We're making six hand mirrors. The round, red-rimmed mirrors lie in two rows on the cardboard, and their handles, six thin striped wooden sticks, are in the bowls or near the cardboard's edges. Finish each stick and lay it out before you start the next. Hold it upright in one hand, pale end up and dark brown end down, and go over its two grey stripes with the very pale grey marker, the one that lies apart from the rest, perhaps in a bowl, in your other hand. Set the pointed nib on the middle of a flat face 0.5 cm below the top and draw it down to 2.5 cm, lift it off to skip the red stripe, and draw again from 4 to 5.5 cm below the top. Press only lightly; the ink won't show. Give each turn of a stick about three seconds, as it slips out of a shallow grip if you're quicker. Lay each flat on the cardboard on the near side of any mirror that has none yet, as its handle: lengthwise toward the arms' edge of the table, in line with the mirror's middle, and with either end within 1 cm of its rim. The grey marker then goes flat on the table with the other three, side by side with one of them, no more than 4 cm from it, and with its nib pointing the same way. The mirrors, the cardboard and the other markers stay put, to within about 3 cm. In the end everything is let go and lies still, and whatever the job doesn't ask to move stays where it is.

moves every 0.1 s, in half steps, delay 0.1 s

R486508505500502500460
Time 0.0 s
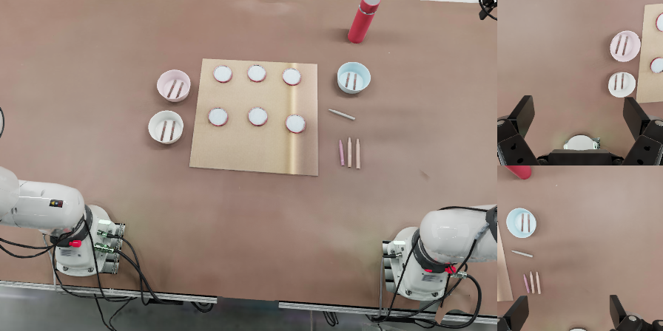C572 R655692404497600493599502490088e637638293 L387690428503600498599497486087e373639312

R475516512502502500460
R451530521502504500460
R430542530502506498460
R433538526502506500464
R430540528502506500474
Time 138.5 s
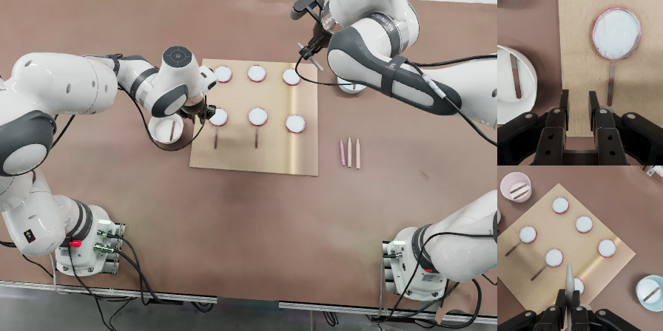C572 R541714395480596521572500569010e627637287 L460784379501600499600499494020e395643314

L395482492
L411484491
L419488489
L429494486
L435498488
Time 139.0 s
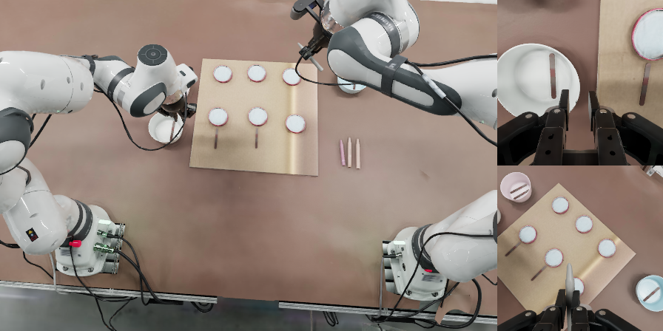C572 R541714395480596521572500569010e627637287 L444783380501600500600499493020e387640312

L441498490502504498500
L453504489
L465506488
L475508488
L479508487
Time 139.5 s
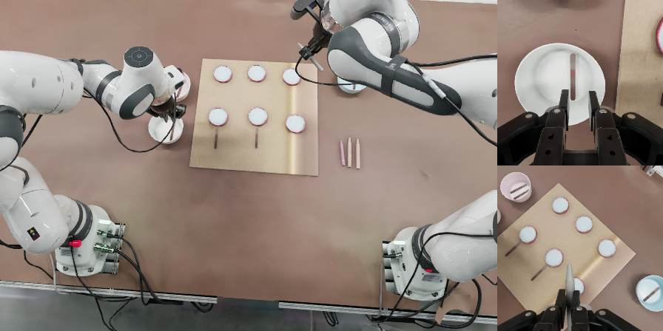C572 R541714395480596521572500569010e627637287 L436786380502600500600498492020e384639311

L483506489
L485510491
L488514493
L490516493
L490514493
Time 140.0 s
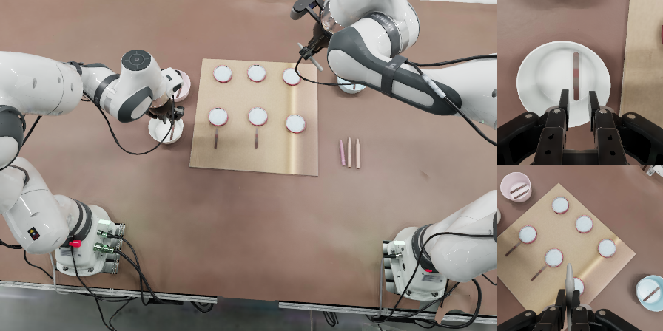C572 R541714395480596521572500569010e627637287 L435787380502600501600498491020e384639311

L492510495
L494506494
L494504494
L494504494
L494504494
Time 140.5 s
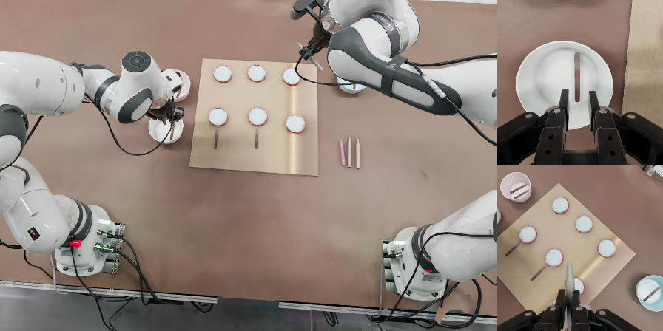C572 R541714395480596521572500569010e627637287 L434788380502600501600498491020e384640312

L496502494
L498500496
hold
L502498498
L504498498
L504498498
L504498498
L502498498
hold
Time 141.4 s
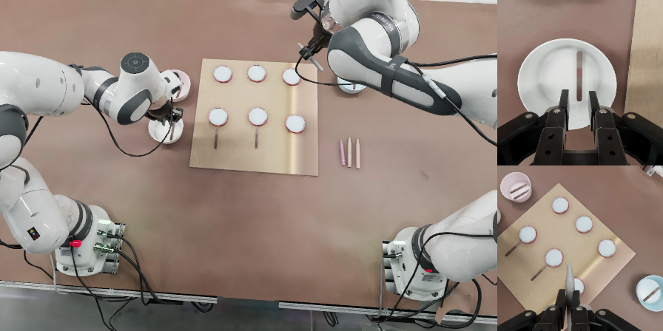C572 R541714395480596521572500569010e627637287 L434789379502600501600498491020e384640312

hold
hold
L500510498
L502524498
L502542496
L500560498
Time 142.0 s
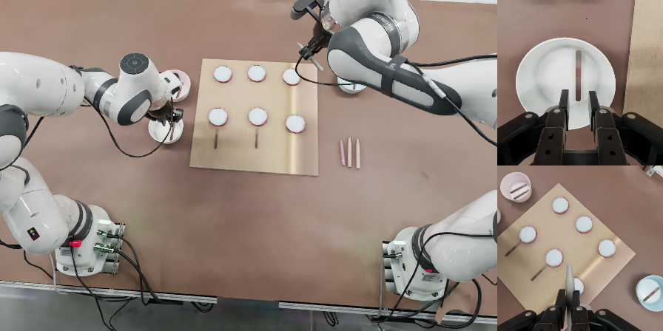C572 R541714395480596521572500569010e627637287 L434790379503600501600497492020e385640312

L500568500
L502568500
L502556502
L504546504
L504538506
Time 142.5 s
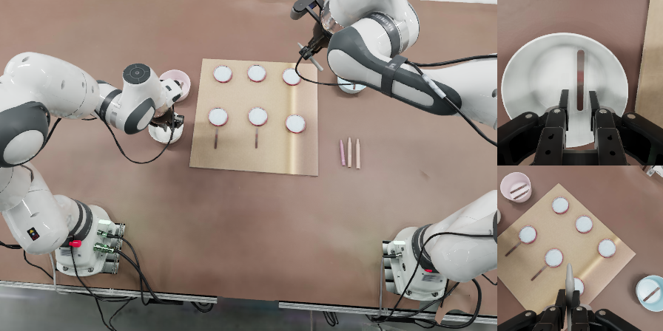C572 R541714396480596521572500569010e627637287 L433799377503600501600497492020e392642317

L507528510
L507526510
L505526512
L505526512
L505526510
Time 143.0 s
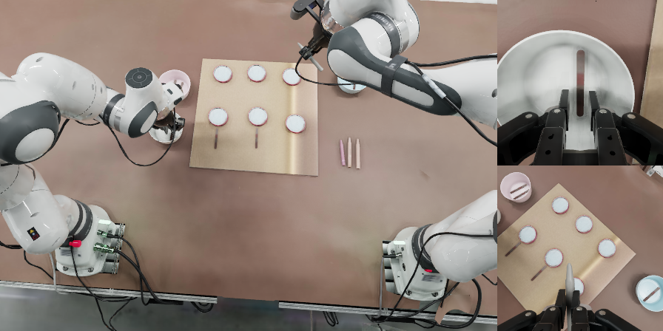C572 R541714396480596521572500569010e627637287 L433802377503600501600497492020e395644319

L505526510
L505524510
L507522510
L506520508
L506518508
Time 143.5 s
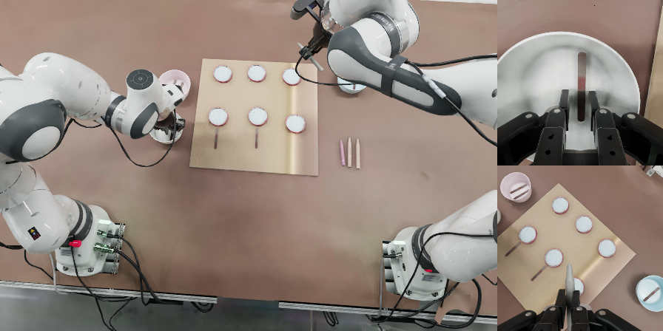C572 R541714396480596521572500569010e627637287 L433804377503600501600497492020e397645320

L506518508
L504516508
L504514508
L504514508
L504514508
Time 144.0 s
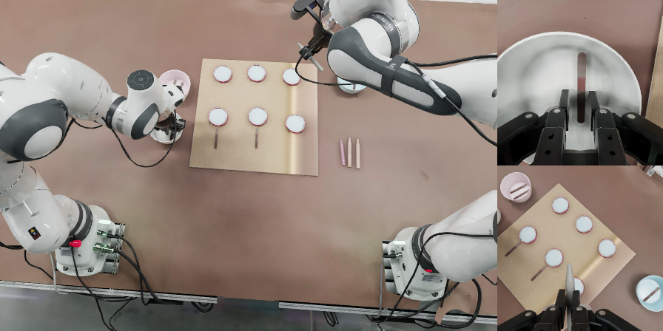C572 R541714396480596521572500569010e627637287 L433805377503600501600497492020e397646321

L504512508
L502510506
L502506504
L500506500
L498506498
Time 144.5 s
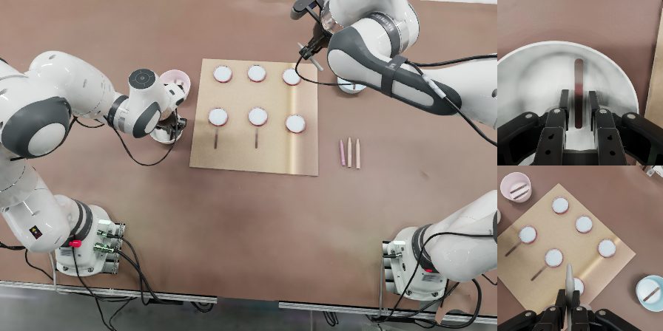C572 R541714396480596521572500569010e627637287 L434806379503600501600497492020e398646322

L498506498
L498506498
L498506498498502502488
L498506498498502502488
L498506498498502502490
L500506494
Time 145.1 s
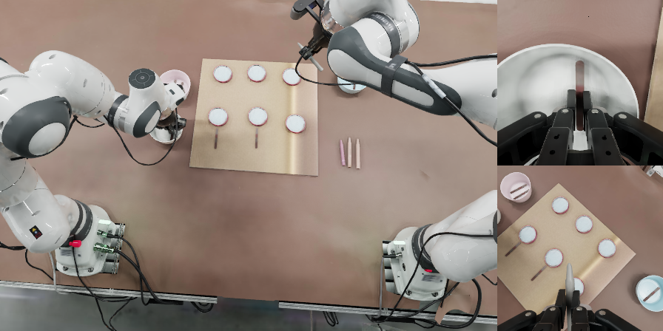C572 R541714396480596521572500569010e627637287 L434806379503600501600497491008e398646322

L500506494
L500506494
L500506494
L500506494
L500506494
L500506494
L500506494
L500506494
L500506494
L500506494
L500506494
L500506494
L500506494
L500506494
L500504494498500502491
L500502494498500502491
L500496494498500502492
L500492494498502502493
L500472494498502502493
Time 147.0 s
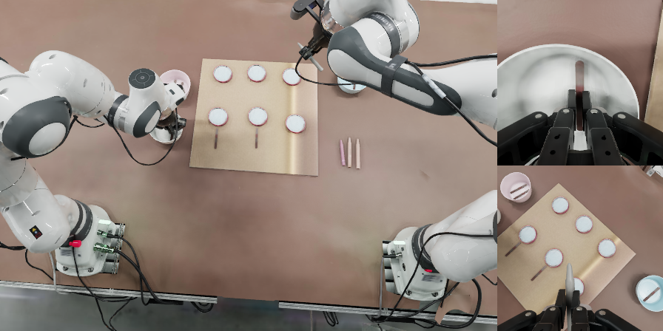C572 R541714396480596521572500569010e627637287 L434806379503600501600497491007e398646322

L500452494498502502493
L500434494
L500416492
L499406488
L497404484
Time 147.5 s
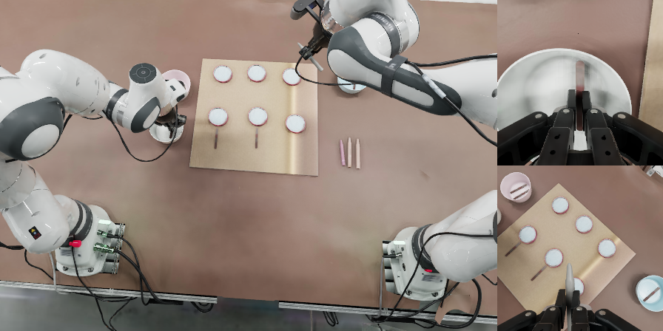C572 R541714396480596521572500569010e627637287 L434801381502600501599498489007e395645320

L495406482496504494493
L493408480493510490493
L493412478491520487493
L493412478489528483493
L499414480487534477493
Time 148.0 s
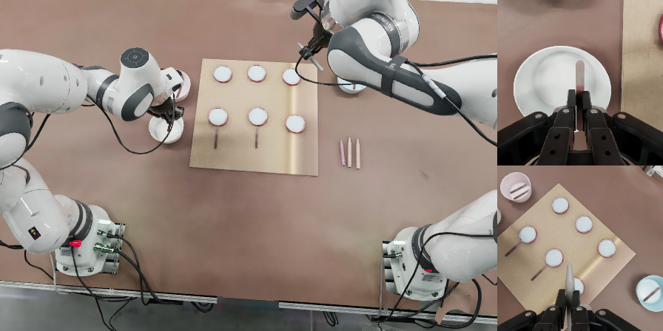C572 R541714396480596521572500569010e627637287 L435788381506600498598494483007e385640313

L503414484484538473493
L509414487484540471493
L513416489484542469493
L519418491486542467493
L525420490488540467493
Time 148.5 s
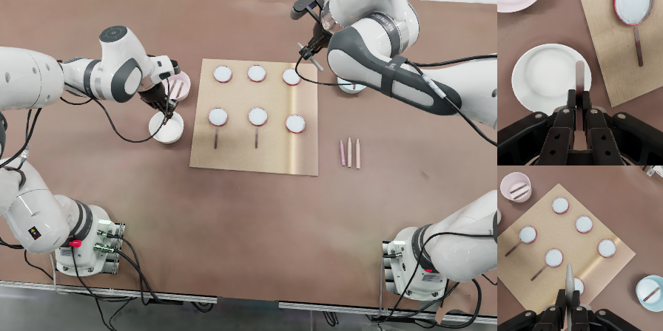C572 R541714396480596521572500569010e627637287 L437775380520597486588476460007e377638308

L530424492490540467493
L534426494492540464493
L538430494492540462493
L540434496492540462493
L542442499494538462493
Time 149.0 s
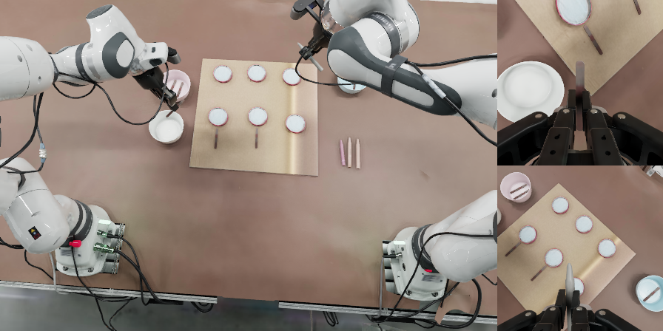C572 R541714396480596521572500569010e627637287 L444764381536589474567456440007e376638309

L546450505496538464493
L549456507498536464493
L549460509498536464493
L549460509498536462493
L547460509498536460493
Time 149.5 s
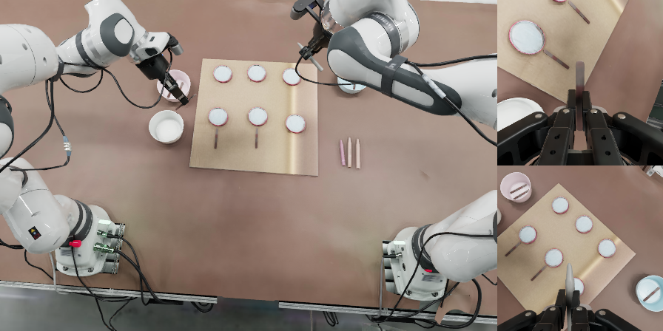C572 R541714396480596521572499569010e627637287 L454755382550578463537442428007e380639313

L547458511500534460493
L545458511501532458493
L545456511501530458493
L545456511503530458493
L547454509503528458493
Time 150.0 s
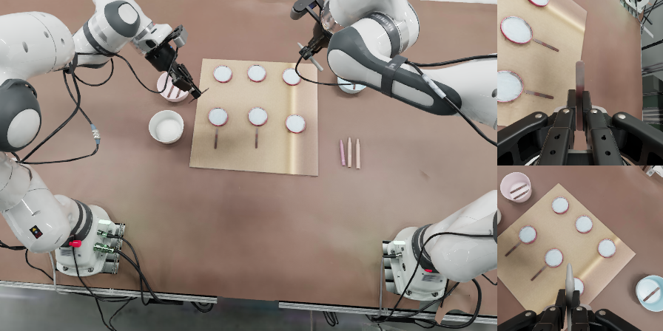C572 R541714396480596521572499569010e627637287 L465749384561563453504438422007e387643320

L549454509505528456493
L549454509505526456493
L547456509505524456493
R490498493 L547456509507524453493
R481496485500498500491 L545454507507522453493
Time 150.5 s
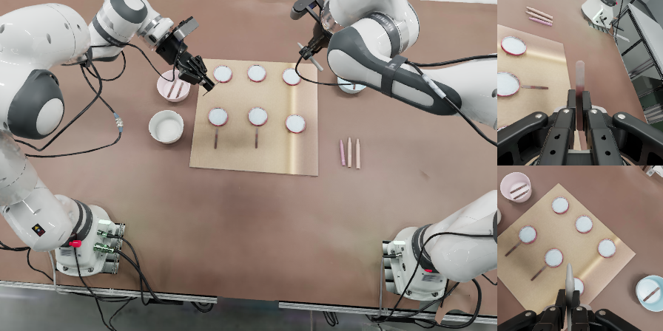C572 R541714396480596521572499569010e627637287 L474743386569548446476445420007e393647327

R458490469500496500491 L545454507507520453493
R441486454500494500491 L545452507509520453493
R426482442 L538456506507516457493
R420480439500496500491 L532460504508514463493
R424480443 L526462502506512468493
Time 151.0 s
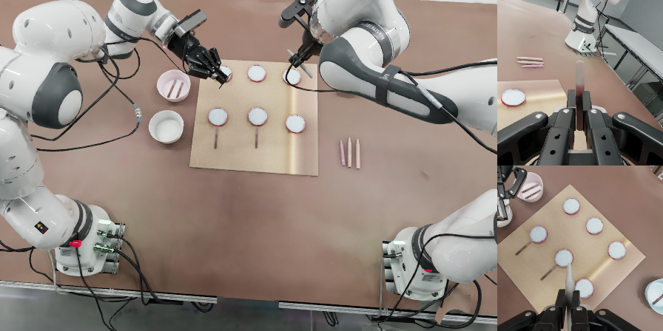C572 R532713388479596521570499571010e626637286 L485736389576528441451464421007e397653335

R441482458498498500491 L518466499503510476493
R452484467498496498491 L520464501504510474493
R458486475 L522462501504510472493
R462488476 L522464501504510472493
R469492484 L512472497503508480493
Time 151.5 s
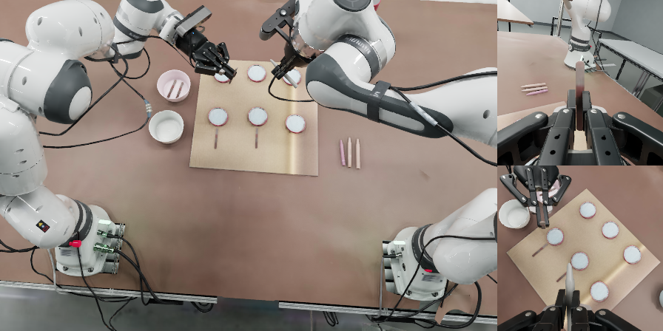C572 R522710380478595521568500573010e625637285 L491732390577516439442479421007e400657340

R473496488496498496491 L512474497503506480493
R477498491 L510472497503506480493
R478498495496498498491 L510468495503506478493
R476498496496498498491 L508470496503506480493
R478500495 L506474496501506484493
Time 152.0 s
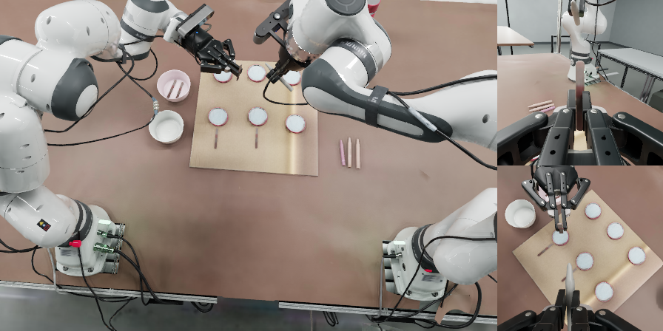C572 R519709377477595521567499574010e625637284 L495730391578507438439491421007e401660343

R476500496496496498491 L506476496501506484493
R476500496496496498491 L506474496501506484493
R476500496496494498491 L506474494501506484493
R478502497496496496491 L500478492501506490493
R480502501496496496491 L496482492500506496493
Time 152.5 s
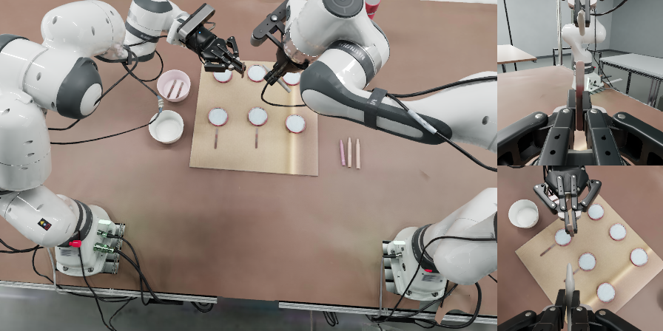C572 R517709375477595521566499575010e625637284 L498728392578501438438499422007e402662345

R484502503496496496491 L494482492498506498493
R484504505 L491482491498506500493
R484504505 L491482491498506500493
R484504505 L493486490
R486504507 L494492492
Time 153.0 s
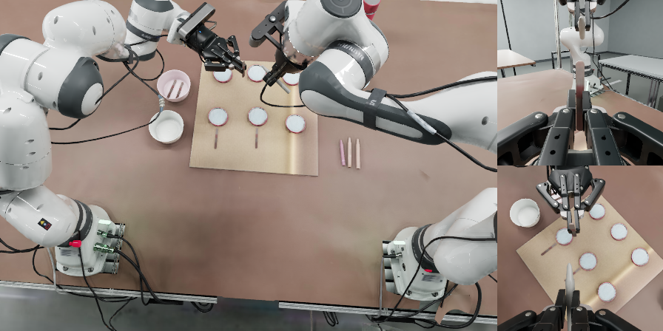C572 R517708375477595520565499576010e624637284 L498727392577499437437501423007e402663346

R488502507 L494496494
R494502506 L496498494
L496500496
R504498500 L496500496
R506498498 L496500496
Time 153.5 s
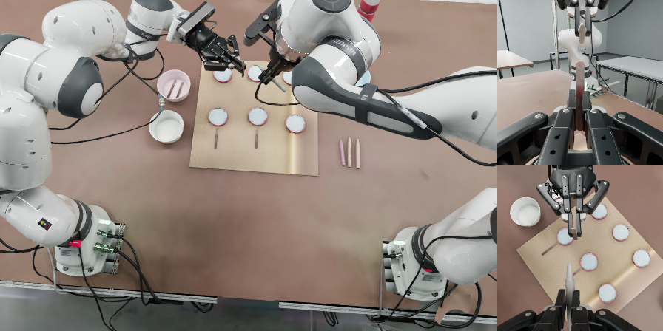C572 R514709376479596519564499577010e621638287 L498726392577499436436501423007e402663346

R504498496 L496498498
R504498494
R504498494
R504498494
R504498494
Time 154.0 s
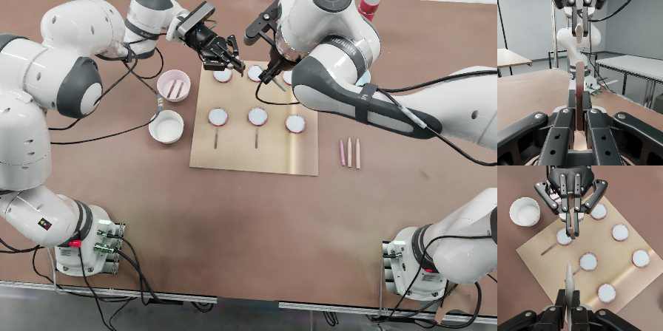C572 R515709376479596519564499576010e621638287 L497725391576500435435500424007e402663345

R504498494
R504498496
R506498496
R506500496
R504502498
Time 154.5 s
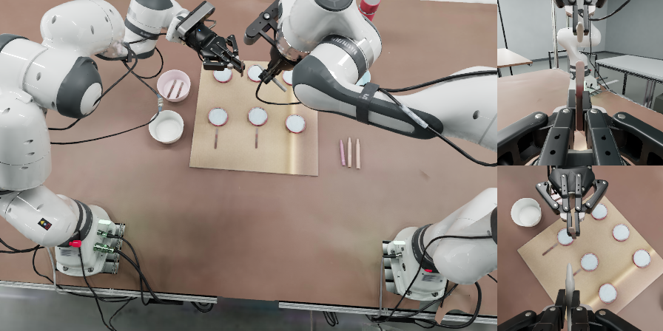C572 R515709376478596519564500576010e622638287 L497725391576500435435500424007e402662345

R504504498
hold
hold
hold
hold
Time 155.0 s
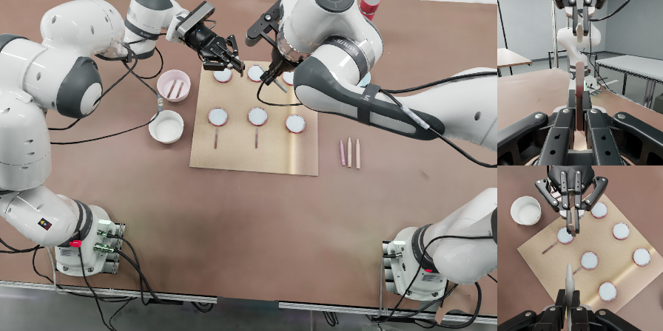C572 R515709375478596519564500576010e622638286 L497726391576500436436500424007e402662345

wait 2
R489508509
R481516515
R473524522
R466532528
R460538533
R458538533
R462528530
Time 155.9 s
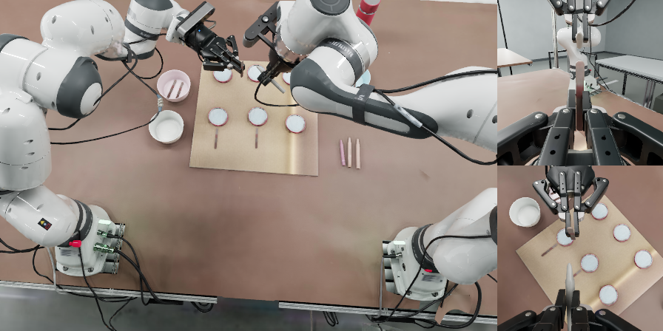C572 R514713377478596519564500576010e621638288 L497726391576500436436500424007e402662345

R462522528
R464516528
R464516526
R465514524
R467516524
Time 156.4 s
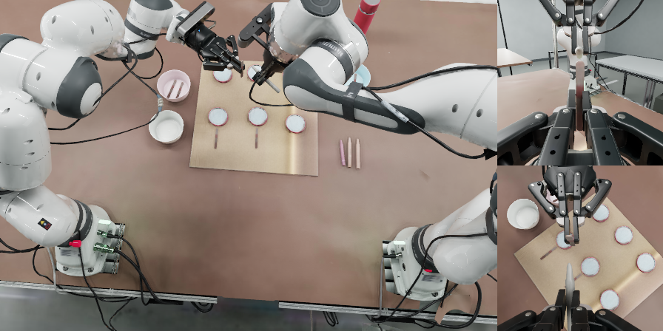C572 R511716379478596519565500576010e618639290 L497726391576500436436500424007e402662345

R467516524
R469514522
R471512522
R471512522
R473508520
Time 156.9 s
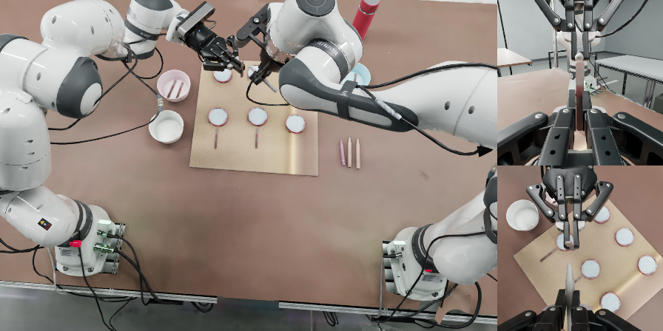C572 R509718380478596518564500576010e616640292 L497726391576500435435500424007e402662345

R475508518
R477506517
R477506515
R477506515
R479506515
R481508515
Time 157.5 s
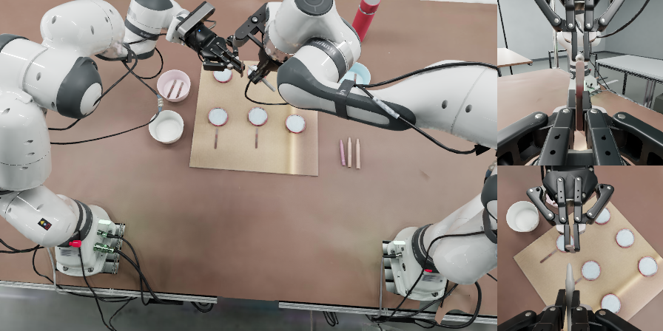C572 R508718381478596518564500577010e615640293 L497726391576500436436500424007e402662345

R487506511
R492504506
hold
R502496500
R506496498
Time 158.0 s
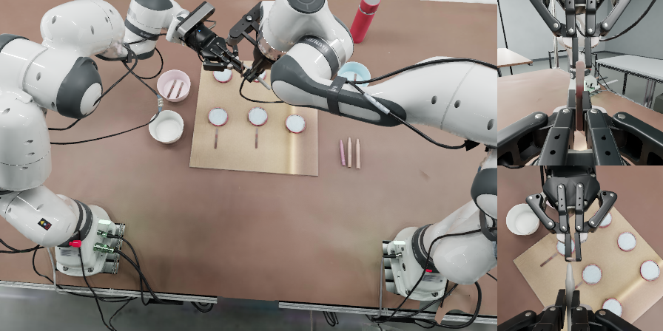C572 R505719383477596518564501577010e612641295 L497726391576500436436500424007e402662345

R506496498
R506498496
R506498496
R506498496
R506498494
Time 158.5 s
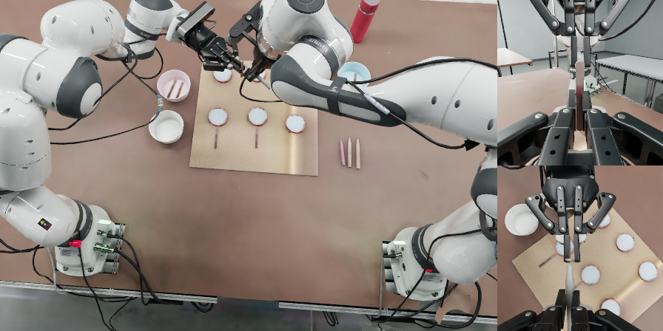C572 R505719384478596519564500577010e612641295 L497726391576500436436500424007e402662345

R506498494
R506498496
R506498496
R506500496
R506502496
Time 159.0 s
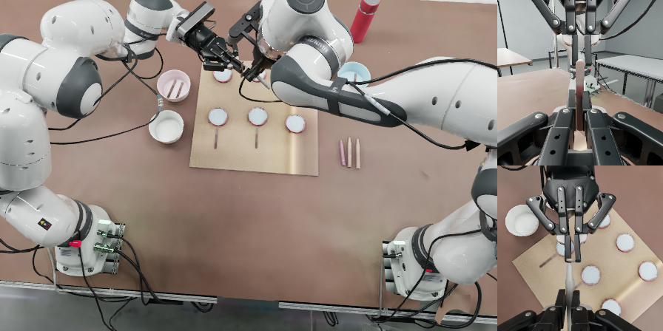C572 R505718383478596519564500576010e612641295 L497726391576500436436500424007e402662345

R506504496
R506504498
R504502500
hold
hold
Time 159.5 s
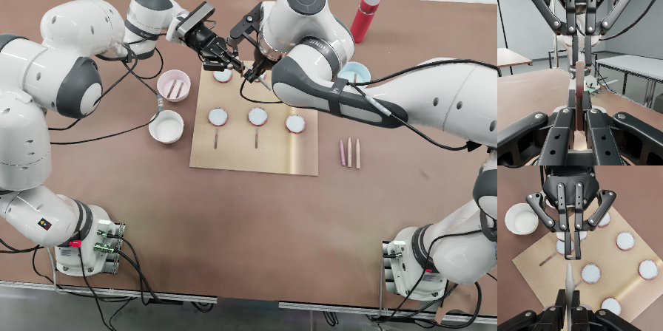C572 R506719383478596519564500576010e613641295 L497726391576500436436500424007e402662345

hold
R498500504
R494500506
R492500506
R491500509
R491500509
R489500509
R489500509
R489500509
R489500509
R489500509
R489500509
R489502509
R490504507
R492506506
R496504504
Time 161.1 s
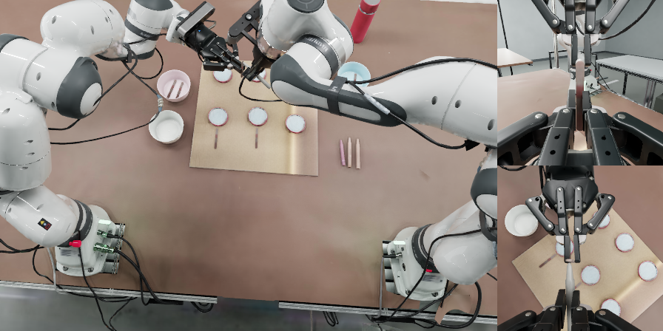C572 R505718384478596519565500576010e612641295 L497726391577500436436500423007e402662345

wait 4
R500500500
R500504500
R500508500
R500512500
R500516500498500500491
R500518500
R500520500
R498520500498500498491
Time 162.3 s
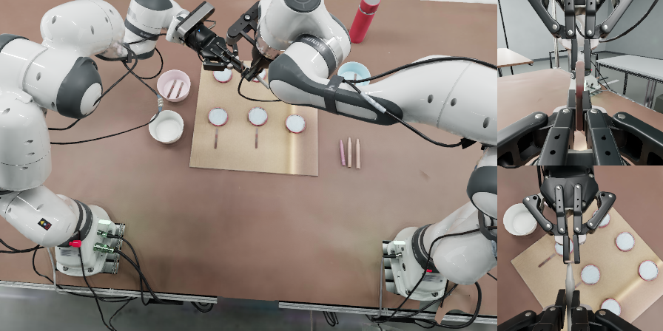C572 R505720384479596518565500576010e611642296 L497726391577500436436500423007e402662345

R498518498
R498516498
R498514500
R498510500
R498510500
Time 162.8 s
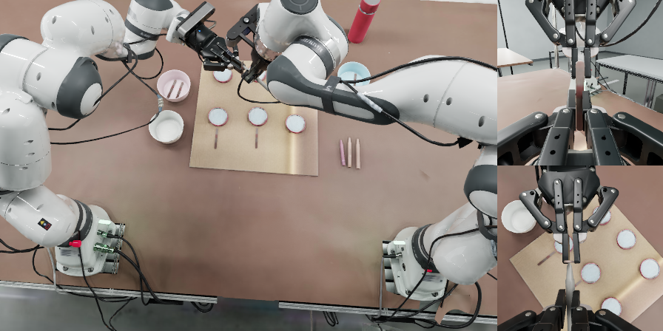C572 R505722384480596517565500576010e610642297 L497726391577500436436500423007e402662345

R498508500
R504508496
R511508491
R513510489
R515512487
R513516489
R513520489
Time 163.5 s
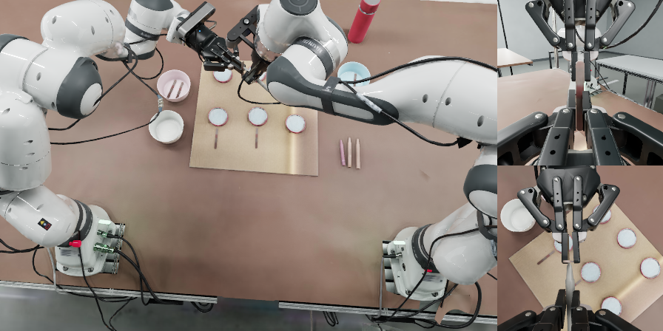C572 R505723384480597517565500576010e610642297 L497726391577500436436500423007e402662345

R511522491
R510520493
R508518494
R506514496
R504512496
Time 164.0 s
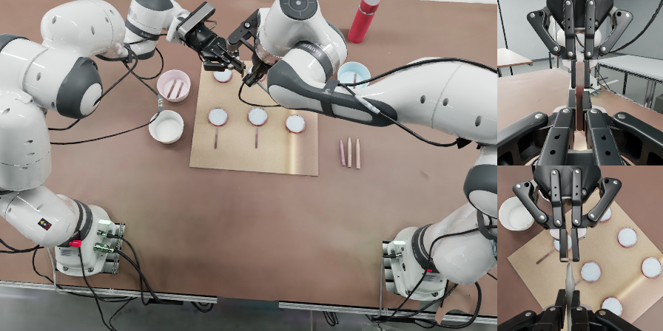C572 R506726383480597517565500576010e610642297 L497726391577500436436500423007e402662345

R504510496
R504510496
R504510496
R504510496
R506508496
R506504496
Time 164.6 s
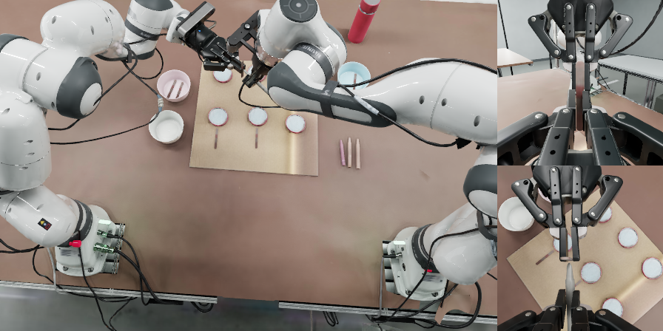C572 R505727384480596517565500576010e610642297 L497726391577500436436500423007e402662345

R506500496
R504496496
R504494496
R504494496
R504494496
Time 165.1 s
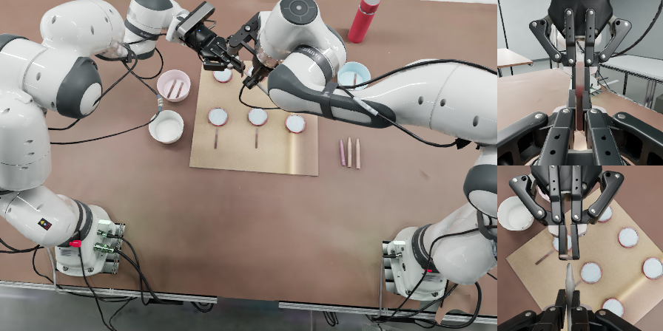C572 R506728383480596517565500576010e610642297 L497726391577500436436500423007e402662345

R504496496
R504498498
hold
hold
hold
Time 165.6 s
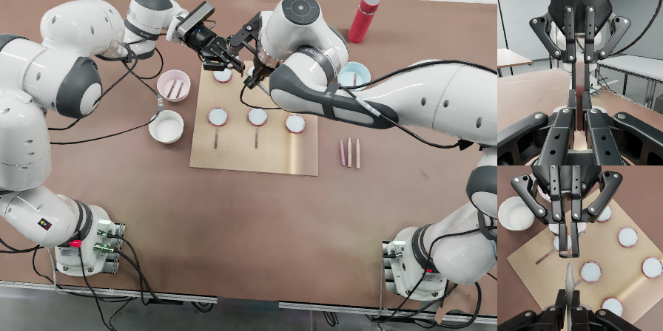C572 R506727383480596518565500576010e611642296 L497726391577500436436500423007e402662345

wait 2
R496500502
R494498502
R492498504
R490498505
R490498505
R490498507
R490498507
R490498507
R490498507
R490500505
R492502504
R494506502
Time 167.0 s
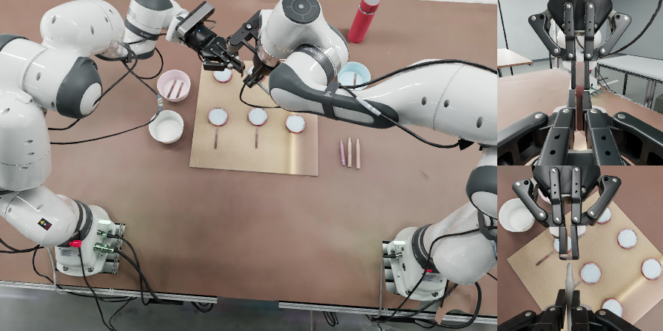C572 R506726384479596518565500576010e611642297 L497726391577500436436500423007e402662345

R496506502
R498504500
hold
hold
hold
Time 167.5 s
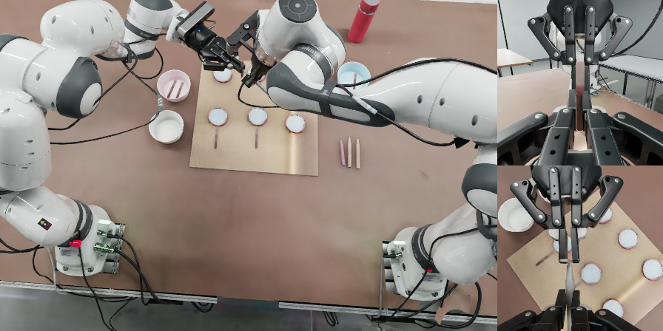C572 R505727384480596517565500576010e610643298 L497726391577500436436500423007e402662345

hold
hold
hold
R502498498
R500498500
hold
hold
hold
hold
hold
hold
hold
hold
hold
hold
R498500500
hold
hold
hold
hold
hold
R498500502
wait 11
R498504502
R498508502498500498491
R498512502
R498514502
R498516502
R498516502
